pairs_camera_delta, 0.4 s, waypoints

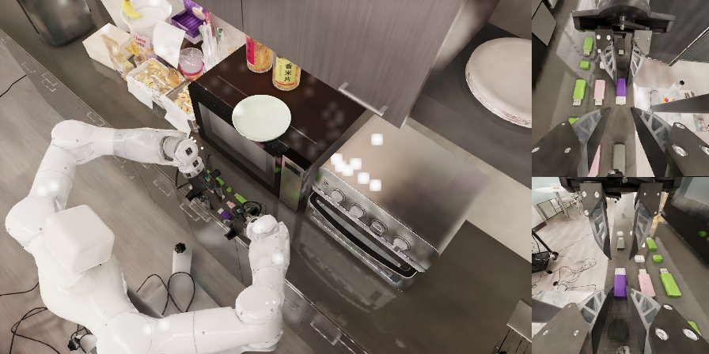R -135 141 1342, -58 -12 81, 67 -64 38, 18. L -177 98 1343, 37 72 58, -66 65 -38, 32. Camera 1242, 0 -51 -86

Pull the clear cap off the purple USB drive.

R: position x=-2 y=-2 z=+1 rotation rx=+0.0 ry=-0.8 rz=-1.2 grip=-18 | L: position x=+10 y=+20 z=+14 rotation rx=-0.5 ry=+0.1 rz=+0.4 grip=+1
